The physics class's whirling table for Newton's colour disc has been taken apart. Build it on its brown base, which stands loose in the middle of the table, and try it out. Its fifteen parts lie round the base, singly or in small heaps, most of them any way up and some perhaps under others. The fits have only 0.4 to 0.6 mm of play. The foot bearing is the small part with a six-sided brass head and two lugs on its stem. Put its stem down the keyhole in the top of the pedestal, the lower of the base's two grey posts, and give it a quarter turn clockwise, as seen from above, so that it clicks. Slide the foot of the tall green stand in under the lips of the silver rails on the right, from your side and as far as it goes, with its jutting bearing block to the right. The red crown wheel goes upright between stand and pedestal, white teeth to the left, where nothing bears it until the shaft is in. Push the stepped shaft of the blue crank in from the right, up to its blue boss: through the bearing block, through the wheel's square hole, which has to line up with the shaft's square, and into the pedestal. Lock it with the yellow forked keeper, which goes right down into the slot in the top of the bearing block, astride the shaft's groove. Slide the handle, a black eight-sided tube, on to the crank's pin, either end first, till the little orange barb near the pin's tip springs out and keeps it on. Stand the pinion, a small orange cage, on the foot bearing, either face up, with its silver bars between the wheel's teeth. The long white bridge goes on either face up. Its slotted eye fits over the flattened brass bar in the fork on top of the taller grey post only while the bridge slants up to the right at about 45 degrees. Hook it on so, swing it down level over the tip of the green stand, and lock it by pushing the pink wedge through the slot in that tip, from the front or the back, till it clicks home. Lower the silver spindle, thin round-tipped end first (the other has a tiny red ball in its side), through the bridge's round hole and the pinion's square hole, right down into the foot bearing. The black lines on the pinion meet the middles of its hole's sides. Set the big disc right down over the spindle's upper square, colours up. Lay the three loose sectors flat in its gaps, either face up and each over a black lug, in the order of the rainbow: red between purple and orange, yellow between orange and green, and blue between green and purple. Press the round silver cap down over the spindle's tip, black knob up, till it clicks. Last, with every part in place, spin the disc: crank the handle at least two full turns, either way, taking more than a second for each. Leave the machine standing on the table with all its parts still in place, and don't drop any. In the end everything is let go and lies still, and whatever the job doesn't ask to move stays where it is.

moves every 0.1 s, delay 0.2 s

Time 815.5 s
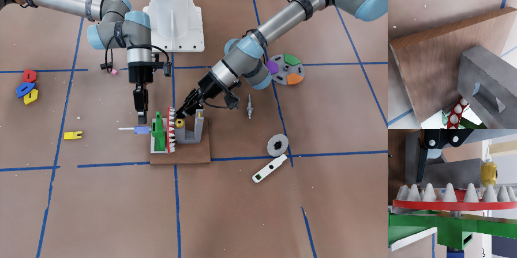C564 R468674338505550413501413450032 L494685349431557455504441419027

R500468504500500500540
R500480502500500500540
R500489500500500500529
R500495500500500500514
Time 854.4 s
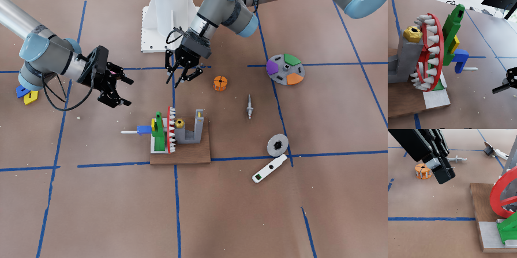C564 R454683373570571499504495400087 L488672372451570448413461529027

R428506577498486530500
R429499571498485528500
R433493564499485526500
R438489555499486523500
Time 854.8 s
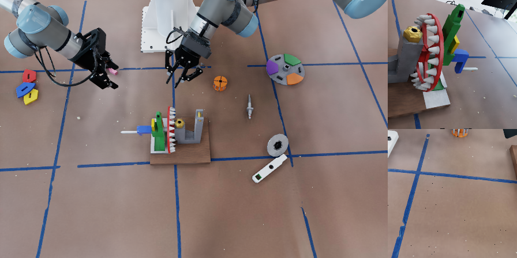C564 R435687394546588504517495402087 L488672372451570448413461529027

R446487546500488520500
R456487536500490516500
R468489526500492511500
R480493517500495507500
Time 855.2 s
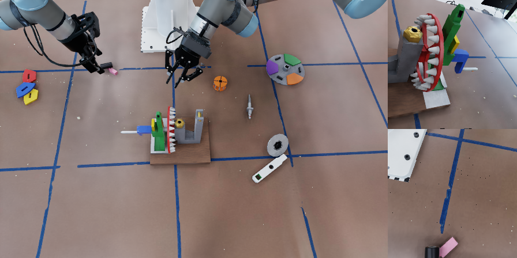C564 R422685405531595507527498404087 L488672372451570448413461529027

R489495510500497504500
R494497506
R498498503
R499499502
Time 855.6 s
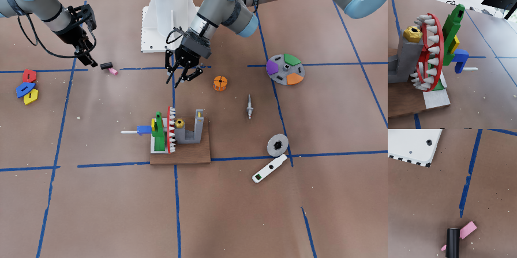C564 R417683408525596508531500405087 L488672372451570448413461529027

hold
hold
hold
hold
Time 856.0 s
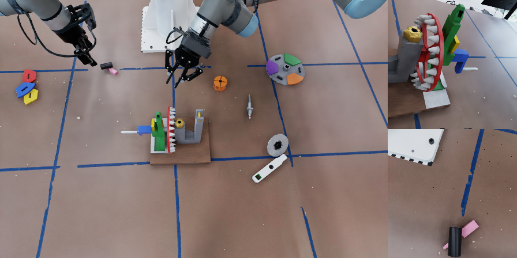C564 R417684409525597508531500405087 L488672372451570448413461529027

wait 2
R505516501500502500500
R514545504500506500500
R519559506500507500500
R517552505500507499500
R512537504500505499500
R507522502
R504511501
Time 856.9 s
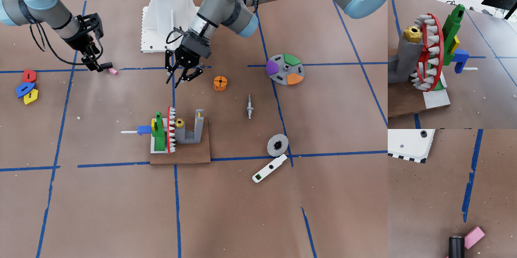C564 R421695410525596507526500403087 L488672372451570448413461529027

R502506500
R501502500
hold
hold
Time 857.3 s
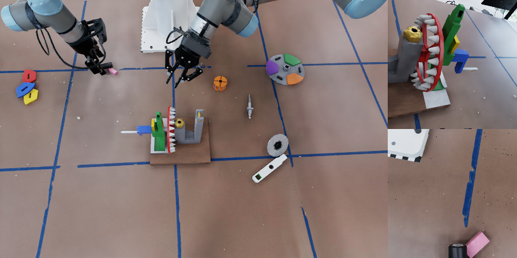C564 R422698411526596506524500403087 L488672372451570448413461529027

hold
hold
hold
hold
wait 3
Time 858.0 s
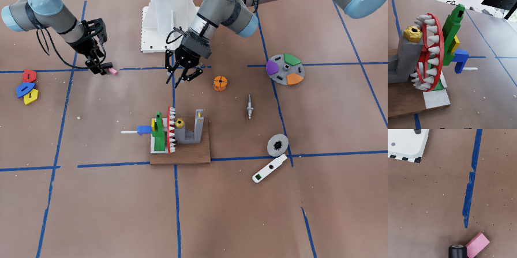C564 R422698411526596506525500403087 L488672372451570448413461529027

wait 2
R501501500500500500460
R501501500500500500460
R501501500500500500460
hold
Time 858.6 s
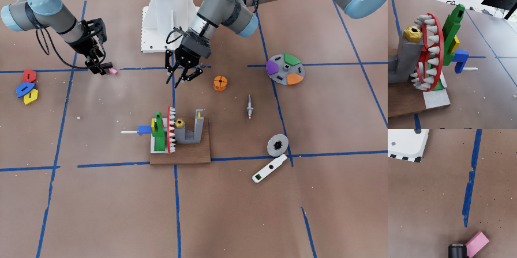C564 R422698410526596506525500403087 L488672372451570448413461529027

R500501500500500500460
R500501500500500500460
R500500500500500500460
R500500500500500500460
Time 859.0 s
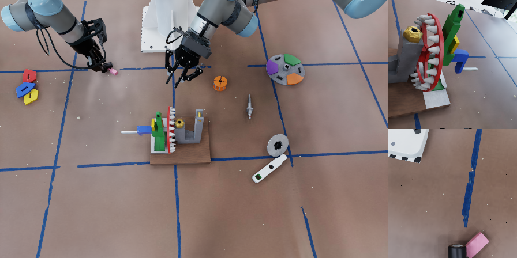C564 R422698410526596506525500403046 L488672372451570448413461529027

R500500500500500500460
R500500500500500500471
R500500500500500500478
R500500500500500500478
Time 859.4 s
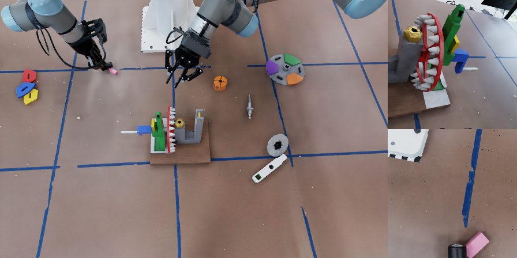C564 R422698410526596506525500403021 L488672372451570448413461529027

R500499500500500500478
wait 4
R500497500
R500494500
R500487500
R499481500
R499471500
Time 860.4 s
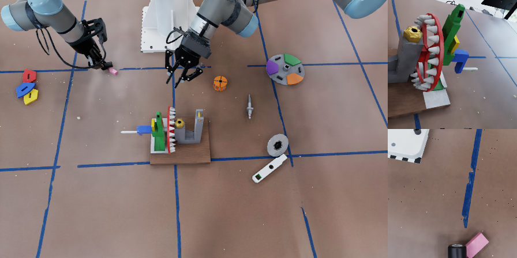C564 R422697410526596506525500403021 L488672372451570448413461529027

R499463500
R499469500
R499478500
R499487500
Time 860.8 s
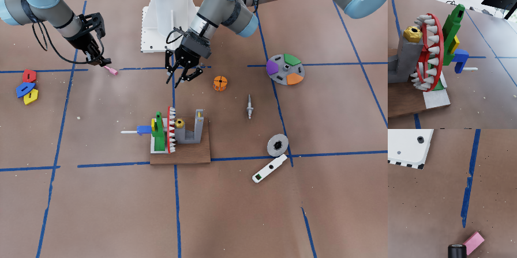C564 R422689411526596506525500403021 L488672372451570448413461529027

R500494500
R500497500
hold
hold
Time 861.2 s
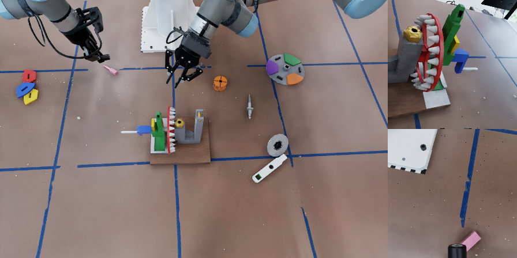C564 R422687411526596506525500403021 L488672372451570448413461529027

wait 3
R504505486498501500490
R515516447494505499490
R529525392489510499490
R527522399489509499490
R536518353485513498490
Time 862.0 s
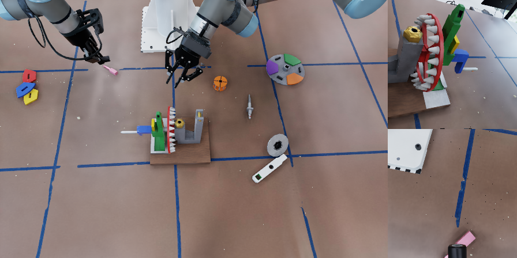C564 R424689404526596503522497403021 L488672372451570448413461529027

R527510384488510498490
R530500349486512498490
R522496383489509498490
R521486365488510498490
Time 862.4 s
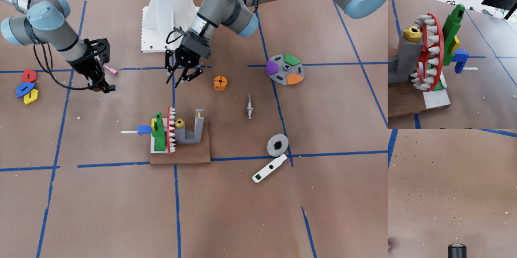C564 R432693373527596490513486402021 L488672372451570448413461529027

R515487400491507499490
R512484410492507499490
R508488439494505499490
R505492461496503499490
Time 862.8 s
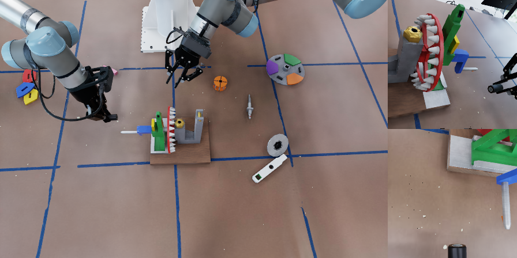C564 R436691344527594479505477403021 L488672372451570448413461529027

R503495478
R502497489
R501499494
R501499497
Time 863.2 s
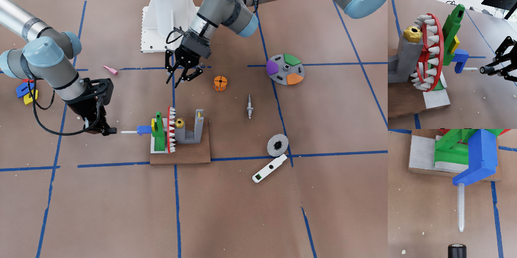C564 R437689335527593476503474404021 L488672372451570448413461529027

hold
hold
hold
hold
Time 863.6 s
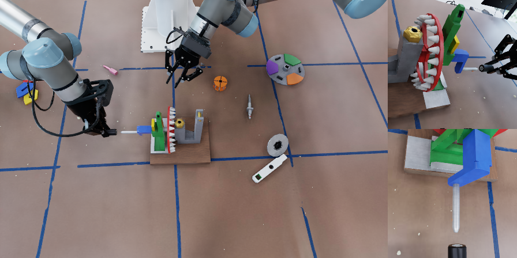C564 R438688334528593475503474404021 L488672372451570448413461529027

hold
R499501500500501503490
R499502500499501505490
R502502500499501505490
R507501502499501503490
R510501502
R511500502
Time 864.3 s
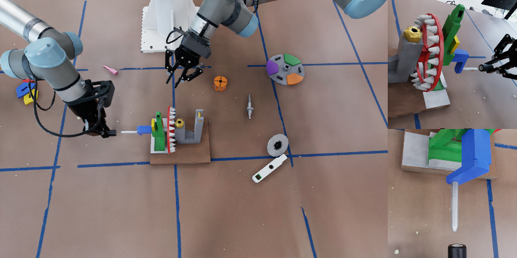C564 R437689334524594474502473404021 L488672372451570448413461529027

R510500502
R509500502
R507501502
R506501502
